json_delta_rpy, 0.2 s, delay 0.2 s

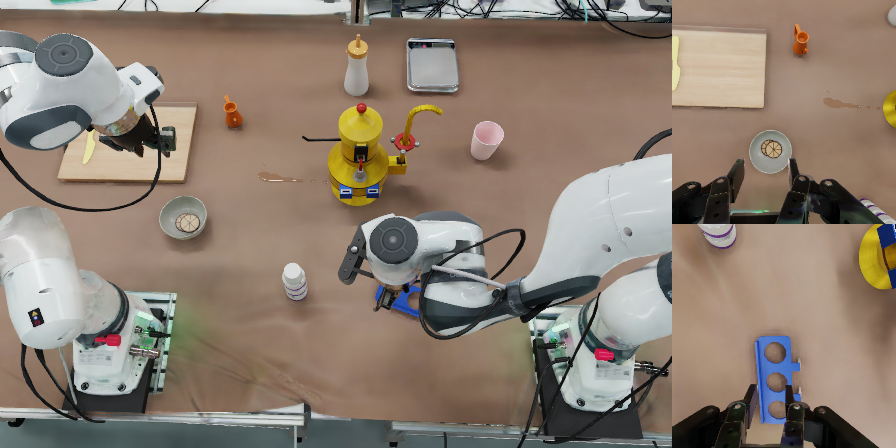R 74 -95 151, 17 -11 -98, 90 -38 20, 30. L 281 401 308, 23 1 -97, 5 -100 0, 46. Camera -285 17 1158, 44 2 -90, 3 -100 -1

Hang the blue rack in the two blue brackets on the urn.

{"right": {"position": {"x": -9.1, "y": -3.8, "z": -11.2}, "rotation": {"roll": -0.3, "pitch": -1.5, "yaw": 0.4}}, "left": {"position": {"x": -1.1, "y": -0.2, "z": -0.5}, "rotation": {"roll": -0.1, "pitch": 0.3, "yaw": -0.6}}}
